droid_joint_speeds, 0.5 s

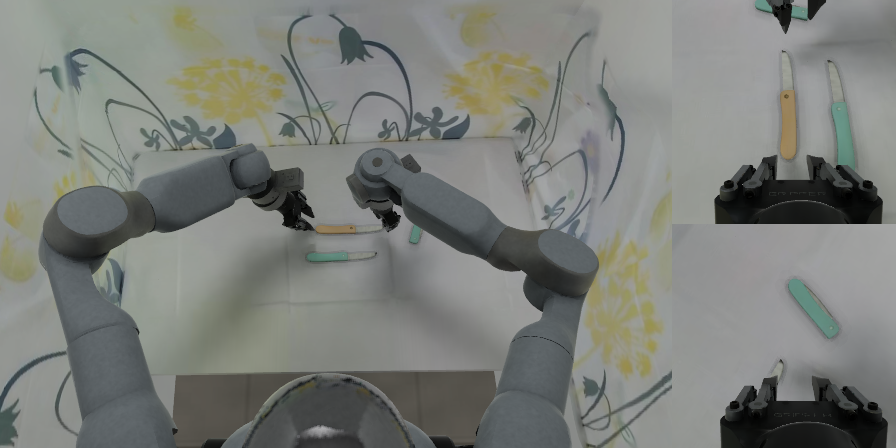R joints 2 65 -55 78 154 20 85, 546 -138 77, 9 -15 -98, -85 -53 0, 36. L joints -22 -63 95 -70 -57 16 39, 555 35 62, 4 -43 -90, -100 0 -5, 32. Camera 18 3 1237, 41 -2 -91, -1 -100 2

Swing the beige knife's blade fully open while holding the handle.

[0.02, -0.11, 0.02, 0.11, 0.02, -0.01, 0.03, 0.60, -0.07, 0.14, -0.05, -0.14, 0.07, 0.05, 0.05, 0.68]
